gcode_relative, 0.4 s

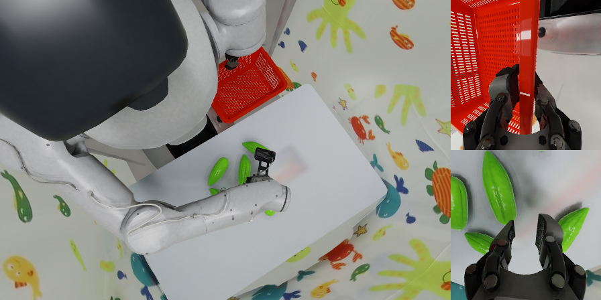R 331 141 93, -17 12 -98, 73 69 -4, 32. L -174 340 -22, 43 -45 -78, -88 -3 -47, 12. Camera 283 26 958, -13 8 -99, 54 84 0

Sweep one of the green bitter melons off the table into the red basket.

T1 G91 G1 X-6.9 Y21.5 Z-5.8 A-0.1 B-0.2 C0.1 S32.2
T2 G91 G1 X2.5 Y-0.5 Z-19.2 A0.1 B0.0 C0.0 S0.0
